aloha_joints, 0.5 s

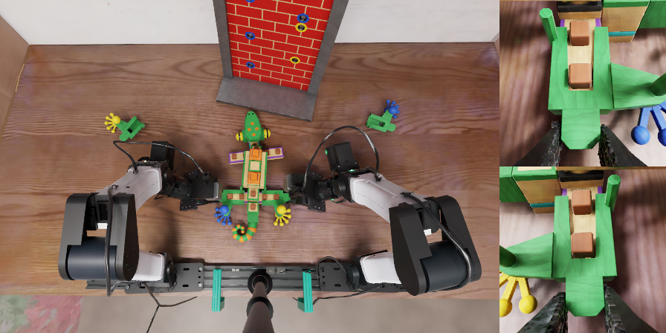R joints 13 89 32 -20 -45 -72, 209 -84 33, 0 71 -70, 100 -1 -1, 22. L joints -2 91 36 -34 46 91, 214 126 31, -1 -70 -71, -100 5 -4, 21. Camera 0 21 873, 34 1 -94, 0 -100 -1
[-0.041, 1.594, 0.621, -0.592, 0.804, 1.596, 0.23, 0.225, 1.546, 0.554, -0.357, -0.792, -1.259, 0.23]

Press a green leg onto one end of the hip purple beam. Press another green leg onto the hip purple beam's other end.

[-0.034, 1.596, 0.619, -0.579, 0.806, 1.581, 0.41, 0.220, 1.545, 0.557, -0.347, -0.782, -1.264, 0.41]
